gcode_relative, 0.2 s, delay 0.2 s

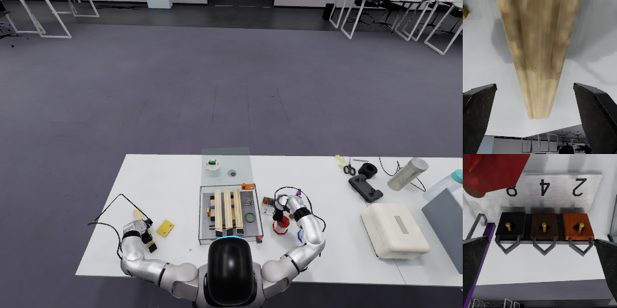R 335 -241 108, 33 -11 -94, 28 96 -1, 79. L 278 405 36, 37 23 -90, -54 84 0, 59. Camera -108 13 1027, 65 -3 -76, -3 -100 2

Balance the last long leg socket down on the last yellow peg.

T1 G91 G1 X0.0 Y0.0 Z0.0 A0.0 B0.0 C0.0 S80.2
T2 G91 G1 X0.9 Y1.2 Z-3.6 A0.0 B-0.1 C0.1 S59.6
